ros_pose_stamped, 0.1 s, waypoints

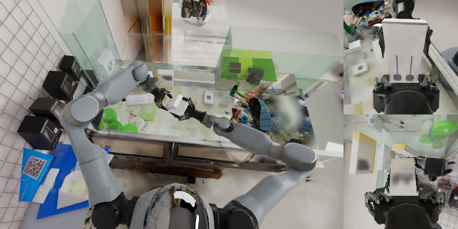R 539 41 161, 38 92 -6, -92 37 -15, 101. L 559 63 116, -8 -56 -82, -92 37 -16, 71. Camera 43 18 1038, 44 3 -90, 9 -100 1
right_pose: {position: {x: 0.5394, y: 0.0405, z: 0.1607}, orientation: {x: -0.450, y: 0.573, z: 0.337, w: 0.597}}
right_gripper: {position: 0.1007}
left_pose: {position: {x: 0.5586, y: 0.0628, z: 0.1164}, orientation: {x: 0.516, y: -0.804, z: 0.222, w: 0.195}}
left_gripper: {position: 0.0712}

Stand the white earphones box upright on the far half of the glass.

right_pose: {position: {x: 0.5434, y: 0.0489, z: 0.1610}, orientation: {x: -0.449, y: 0.574, z: 0.337, w: 0.597}}
right_gripper: {position: 0.1018}
left_pose: {position: {x: 0.5585, y: 0.0633, z: 0.1164}, orientation: {x: 0.515, y: -0.805, z: 0.223, w: 0.194}}
left_gripper: {position: 0.0648}
